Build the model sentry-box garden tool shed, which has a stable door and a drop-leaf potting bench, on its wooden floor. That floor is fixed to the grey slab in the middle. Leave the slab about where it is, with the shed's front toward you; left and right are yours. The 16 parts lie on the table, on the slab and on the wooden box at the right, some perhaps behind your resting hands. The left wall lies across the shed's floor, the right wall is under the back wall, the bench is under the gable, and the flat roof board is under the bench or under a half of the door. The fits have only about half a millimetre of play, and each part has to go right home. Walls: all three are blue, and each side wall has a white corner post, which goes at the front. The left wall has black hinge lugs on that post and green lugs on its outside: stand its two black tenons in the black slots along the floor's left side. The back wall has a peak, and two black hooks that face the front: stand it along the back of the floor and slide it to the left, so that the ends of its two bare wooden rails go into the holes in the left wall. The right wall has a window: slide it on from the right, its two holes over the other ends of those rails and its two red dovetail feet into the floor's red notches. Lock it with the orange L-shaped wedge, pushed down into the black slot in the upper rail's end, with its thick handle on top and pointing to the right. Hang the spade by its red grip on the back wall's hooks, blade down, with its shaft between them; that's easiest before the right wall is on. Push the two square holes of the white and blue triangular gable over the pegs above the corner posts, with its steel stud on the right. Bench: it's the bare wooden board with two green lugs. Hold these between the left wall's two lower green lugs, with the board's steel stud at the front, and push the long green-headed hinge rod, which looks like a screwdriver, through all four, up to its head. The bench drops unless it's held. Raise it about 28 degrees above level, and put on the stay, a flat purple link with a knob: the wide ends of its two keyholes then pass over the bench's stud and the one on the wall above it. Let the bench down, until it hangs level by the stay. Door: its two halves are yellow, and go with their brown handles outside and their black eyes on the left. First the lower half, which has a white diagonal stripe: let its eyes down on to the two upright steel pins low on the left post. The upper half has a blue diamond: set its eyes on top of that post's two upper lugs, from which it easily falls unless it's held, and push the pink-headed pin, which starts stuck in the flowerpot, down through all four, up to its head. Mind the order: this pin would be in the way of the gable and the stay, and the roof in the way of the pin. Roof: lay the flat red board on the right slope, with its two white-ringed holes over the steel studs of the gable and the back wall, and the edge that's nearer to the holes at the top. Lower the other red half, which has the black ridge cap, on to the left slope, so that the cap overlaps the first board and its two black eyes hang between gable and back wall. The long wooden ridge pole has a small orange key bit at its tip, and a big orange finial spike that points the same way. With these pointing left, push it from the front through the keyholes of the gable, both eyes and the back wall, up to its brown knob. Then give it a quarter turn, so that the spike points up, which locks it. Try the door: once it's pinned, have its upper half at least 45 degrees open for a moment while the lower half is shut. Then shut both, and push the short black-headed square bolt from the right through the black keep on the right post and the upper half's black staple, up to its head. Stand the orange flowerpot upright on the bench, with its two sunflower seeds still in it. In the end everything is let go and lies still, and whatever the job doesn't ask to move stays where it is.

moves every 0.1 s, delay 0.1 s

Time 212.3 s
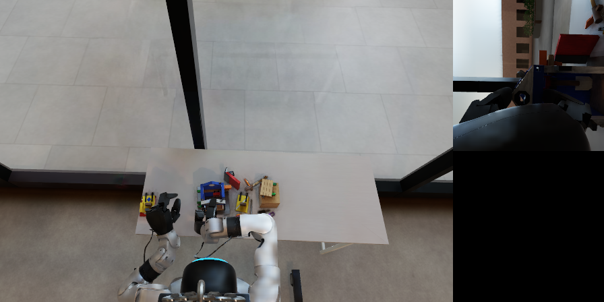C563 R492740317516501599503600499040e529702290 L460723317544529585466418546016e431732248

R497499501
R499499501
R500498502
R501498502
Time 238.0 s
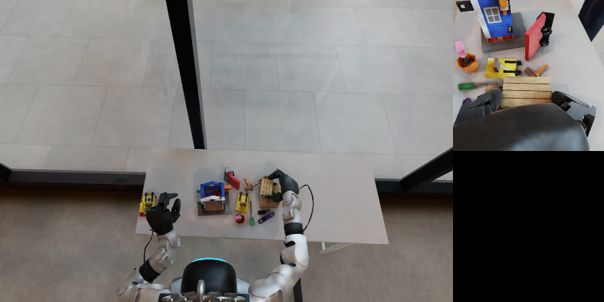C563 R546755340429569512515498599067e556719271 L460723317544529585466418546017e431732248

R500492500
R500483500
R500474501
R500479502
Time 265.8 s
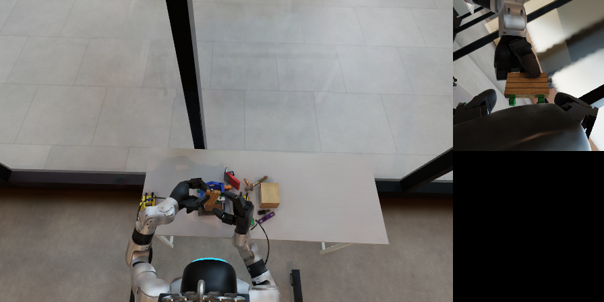C563 R499713311412482544534411531078e537742247 L487708316599484497507527596011e435722272

R491499505
R493501505498501498500
R493501504
R492501504
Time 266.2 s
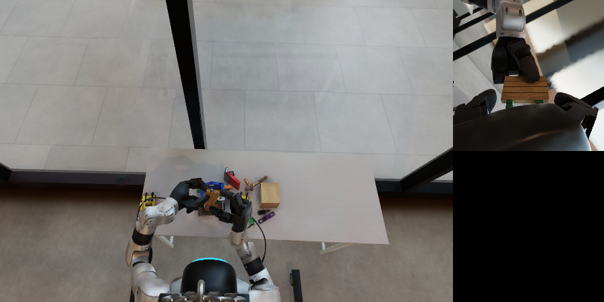C563 R496712312412482544534411531078e535742248 L487708316599484497507527596011e435722272

R493500503
R494501503
R494501504499501499500
R495501503
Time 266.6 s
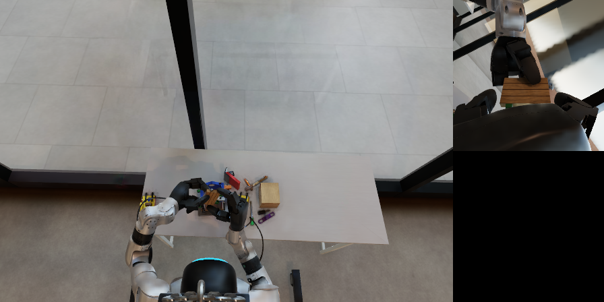C563 R494712313412482544533411531078e533742249 L487708316599484498507527596011e435722272

R497501502
R499502501
hold
hold
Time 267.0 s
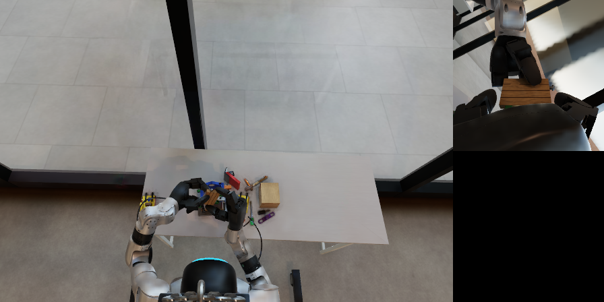C563 R493712313412483545533411531078e533742250 L487708316599484498507527596011e435722272

R500501501500500499460
R500501501500500499460
R500501500500500500460
R500501500500500500460
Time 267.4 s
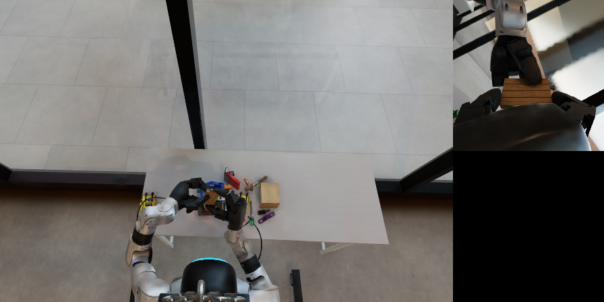C563 R493712313412483545533411531067e533742250 L487708316599484498507527596011e435722272

R500501500500500500460
R500501500500500500460
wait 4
L501500500500500499520
L501500500500500500520
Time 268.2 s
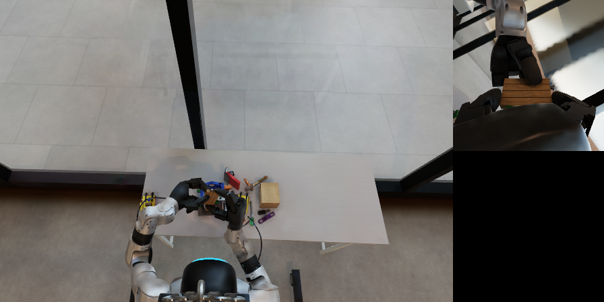C563 R493712313412483545533411531067e533742250 L487708316599484498507527596011e435722272

L501500500500500500516
L500501500500500500510
L500501500500500500508
L500501500500500500507
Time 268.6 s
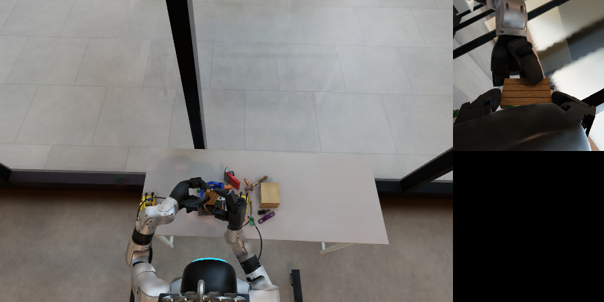C563 R493712313412483545533411531067e533742250 L487708317599484498506526596020e435722272

L501501499499500500506
L501501499499500500505
L500501500500500500505
L500500499500501500505
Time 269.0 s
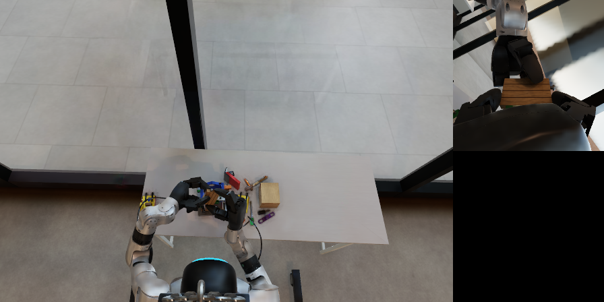C563 R493712313412483545533411532067e533742250 L487708317599484499506526596021e435722272

hold
hold
hold
L497501500
L493501500
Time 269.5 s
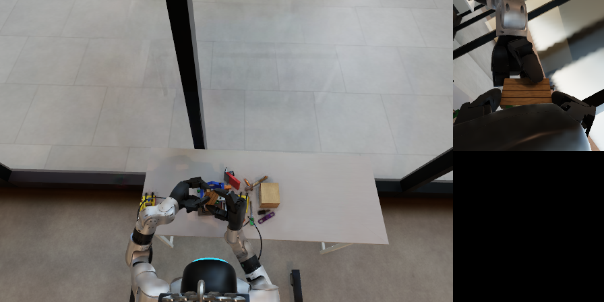C563 R493712313412483545533411532067e533742250 L487708317599484498506526596022e434722272

L488502501
L486502502
L486501503
L488500503
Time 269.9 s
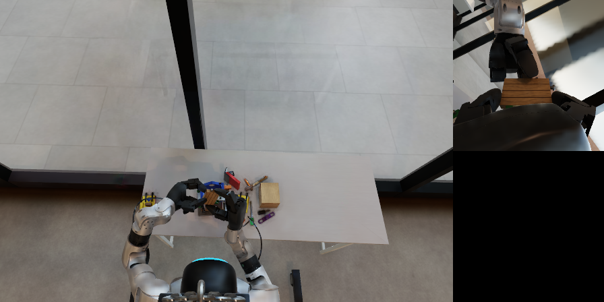C563 R493712313412483545533411532067e533742250 L484709316599484496509527596022e432721271

L489500503
L489500503
L488500503
L490500503
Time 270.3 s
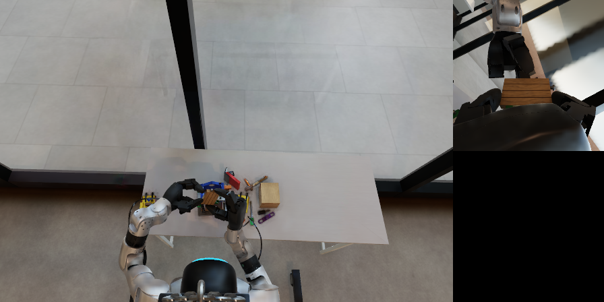C563 R493712313412483545533411532067e533742250 L482709316599484495509527596022e430721270

L493500504
L496499504
L496499503
L497499503
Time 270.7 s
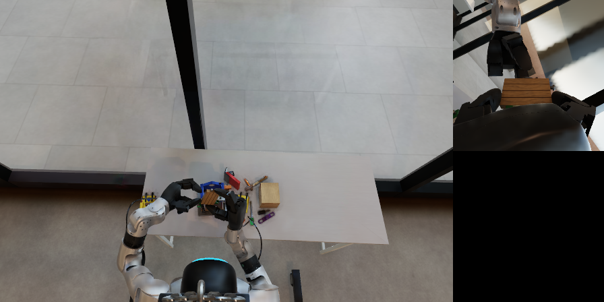C563 R493712313412483545533411531067e533742250 L480709316599484496509527596022e430721269

L497499503
L497500503
L498500502
hold
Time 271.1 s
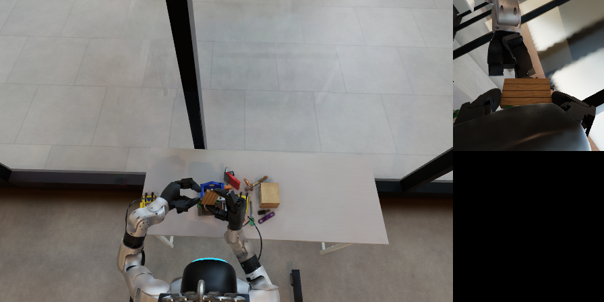C563 R493712313412483545533411531067e533742250 L480709316599484497508527596022e429721269

hold
hold
R496502500502500496490 L495499499500500500505
R492505499505501493490 L491497499500500500505
R487510499508501489490 L487496498500500500505
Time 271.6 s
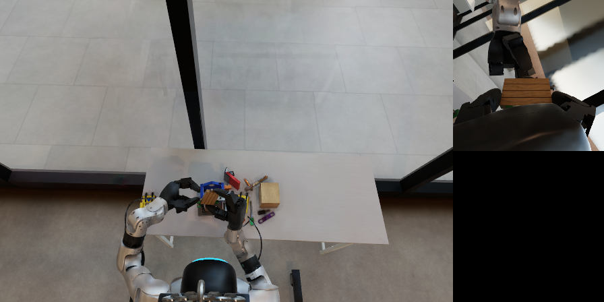C563 R492712313412484545532410530067e533742251 L479709317599484498507527596022e429720268

R483514499510501486490 L487496498500500500505
R481515498511501484490 L487497498500499500505
R481516498511501483490 L487496499
R481516498511501483490 L487496499501500500500
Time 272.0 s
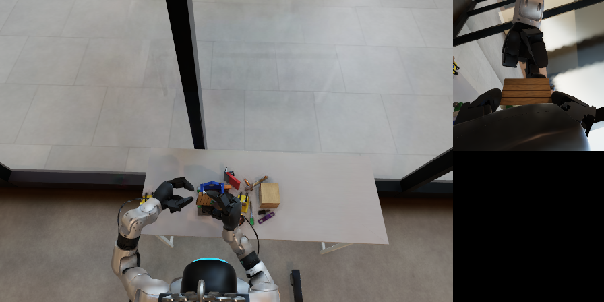C563 R487716313411493545517403519067e533741254 L474708317599485499505526596023e426719267

R481516499511501483490 L486496499
R481516499511501483490 L485497500502500501500
R481516500511502482490 L483496500
R481516500512502482490 L477495500503498501500
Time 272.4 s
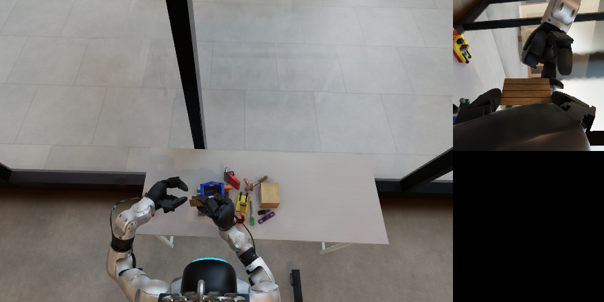C563 R480720312411504545498400505067e533740257 L469707316599485498506525597023e423717265

R482516500512502483490 L471493500503498501500
R488511500507502489490 L464492501505498502500
R495506501503502495490 L460492501506498503500
R499501502 L465493501505498503500
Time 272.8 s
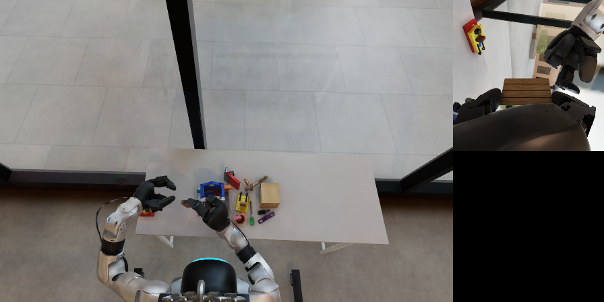C563 R475724311413515547480402494067e533739260 L459705316599487500503522597023e419713261

R500501502 L464495501507499505500
L462498501509500507500
L463500501509500508500
L474508501510503511500
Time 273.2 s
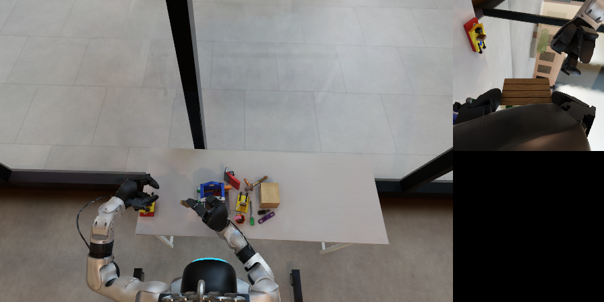C563 R475725311413515548480402494067e533739260 L446704317600493500501515599023e416709257

L483517500511505514500
L500527499510507517500
L514531499508508517500
L517524498505507513500
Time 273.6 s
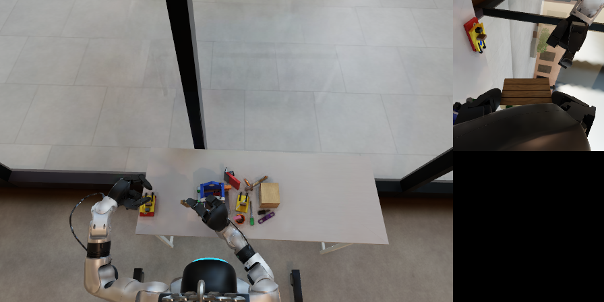C563 R475725312413515548480402494067e532739260 L442710317600508494505504600023e415709255

L522523498504507511500
L525524498503507511500e507513504
L527524498502507510500
L524519500502505509500
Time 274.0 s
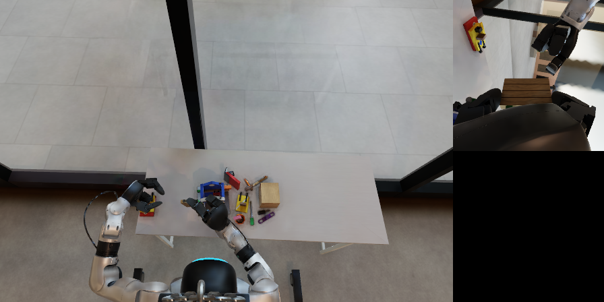C563 R475725312414515548480402494067e532739260 L450719316597521486514501599023e417713256

L520514500501504507500
L518512500501503505500
L515510500501502505500
L510506500501502503500
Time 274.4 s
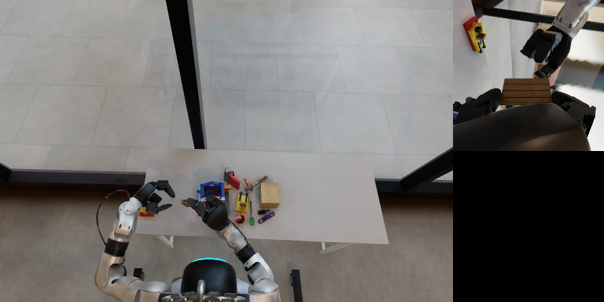C563 R475725312414515548480402494067e532739260 L456724316594528482519501598023e419715257

L509504500
L508503500
L509502500
L509501499
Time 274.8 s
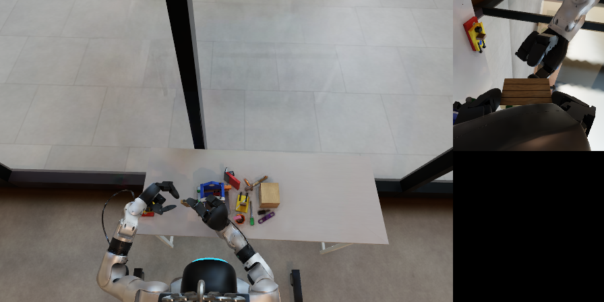C563 R475725312414515548480402494067e532739260 L459726316594530481520501598023e420717258

L509501499
L509502499
L507501500
L504500500
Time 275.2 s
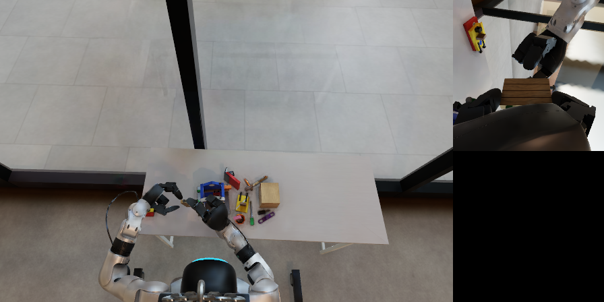C563 R475725312414515548480402494067e532739260 L462728316594530481520501598023e420717258

L502499500
L502499500
L501499500
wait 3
L506501499501500501500
L510502499
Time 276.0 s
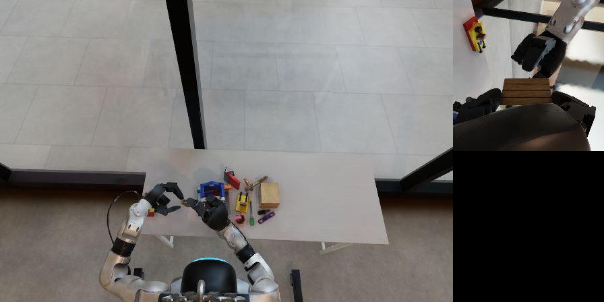C563 R475725312414515548480402494067e532739260 L463728316593530481520501598023e421718259

L510503499
L509503499
L508504499
L508504499500500501500
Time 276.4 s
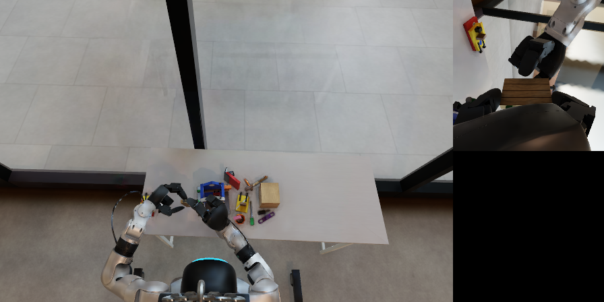C563 R475725312414515548480402494067e532739260 L466728315593531481520500598023e422719259

L506503499
L506503499
L507503499
L505502499
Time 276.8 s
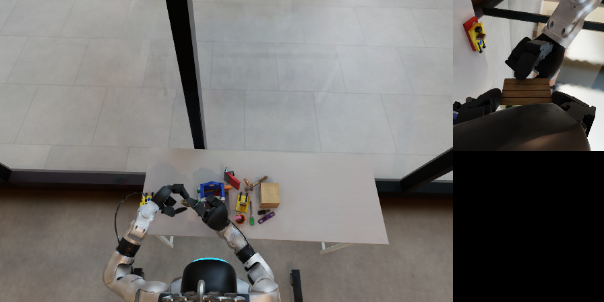C563 R475725312414515548480402494067e532739260 L468729315593532481520500598023e422719259

L503501500
hold
hold
hold
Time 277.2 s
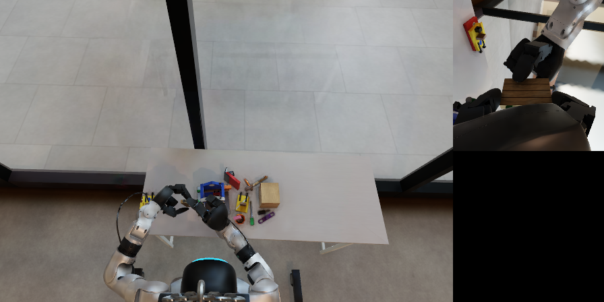C563 R475725312414515548480402494067e532739260 L469729315593532481520500598023e423720260

L500501500500500501475
L500501500500500501475
L500501500500500500484
L500500500500500500492
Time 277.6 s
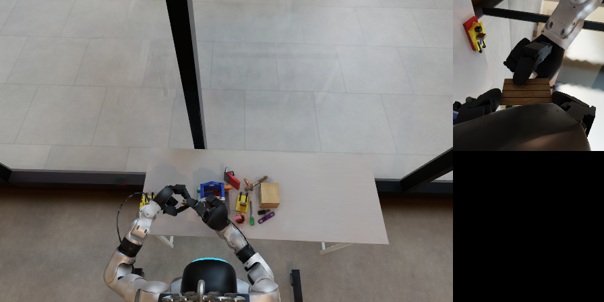C563 R475725312414515548480402494067e532739260 L469730315593532481520500598012e423720260

L500500500500500500492
L500500499500500500492
L500500500
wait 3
R500500500500499500518
R500500500500499500518
R500500500500500499516
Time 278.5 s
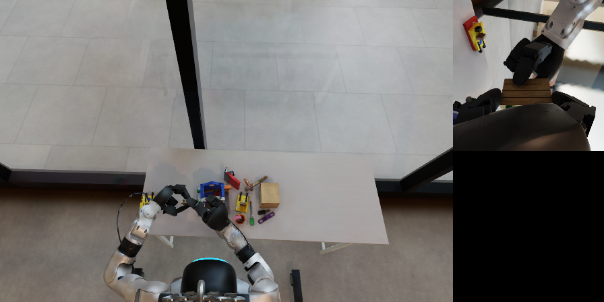C563 R475725312413515548480402494068e532739260 L469730315593533481520500598012e423720260

R501500500500500499510
R501500500500500499508
R500500500500500500506
R500500500500500500505
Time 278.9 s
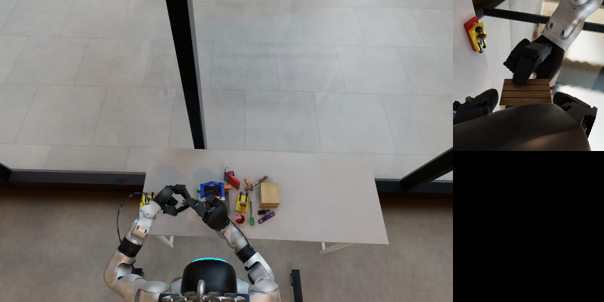C563 R475725312413515548479402493074e533739260 L469730315593532481520500598012e423720260

R500500500500500500505
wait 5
R503499498
R506497495
R509495492
R509494492
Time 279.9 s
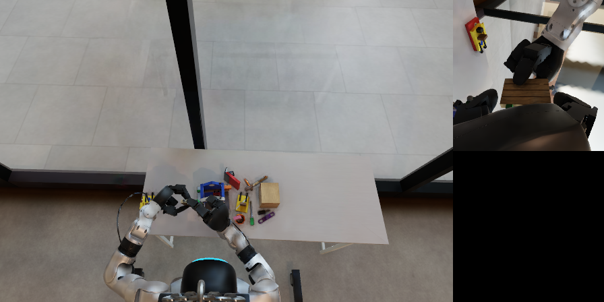C563 R476724311413515547479402493076e534739259 L469730315593532481520500598012e423720260

R509494493
R506496496
R505497497
R505497497
